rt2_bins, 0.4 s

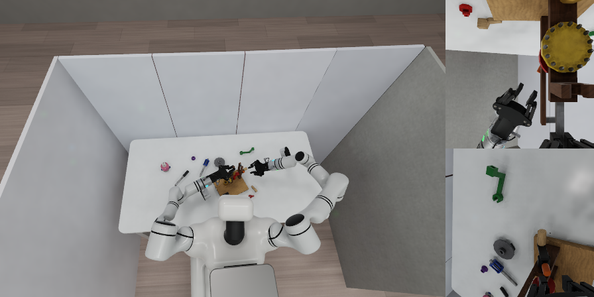R 396 -153 147, 18 64 -75, -80 -34 -49, 24. L 388 -44 195, 43 -90 1, 90 43 -1, 9. Camera -120 43 1356, 48 -3 -88, -4 -100 1

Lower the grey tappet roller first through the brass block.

0 128 128 128 128 128 128 156 128 128 119 129 128 128 255
